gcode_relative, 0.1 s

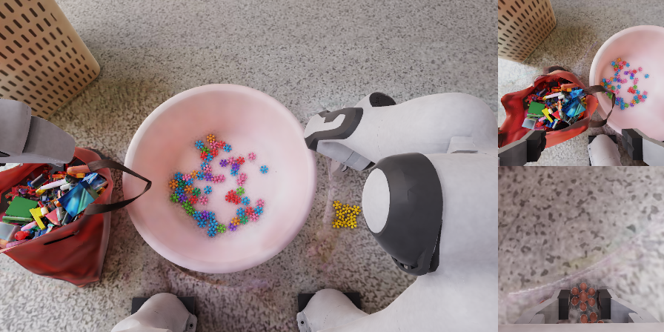R 477 -286 18, -6 12 -99, 97 -22 -8, 27. L 330 341 442, -1 2 -100, -1 -100 -2, 77. Camera 190 -10 871, 27 -1 -96, -2 -100 0

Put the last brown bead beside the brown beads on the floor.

T1 G91 G1 X-1.0 Y1.1 Z19.0 A-0.6 B-0.1 C-0.8 S35.0
T2 G91 G1 X0.0 Y0.0 Z0.0 A0.0 B0.0 C0.0 S77.4
